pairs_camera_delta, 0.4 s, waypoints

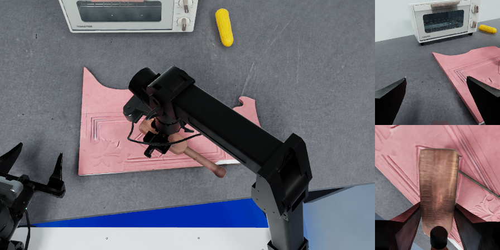R -48 30 821, -8 39 92, 54 -76 37, 45. L -329 63 746, 20 -79 58, 96 29 6, 88. Camera 850, 9 -38 -92

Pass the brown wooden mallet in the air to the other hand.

R: position x=+11 y=-12 z=-3 rotation rx=-2.7 ry=+14.3 rz=+33.5 grip=-45 | L: position x=+0 y=+0 z=+0
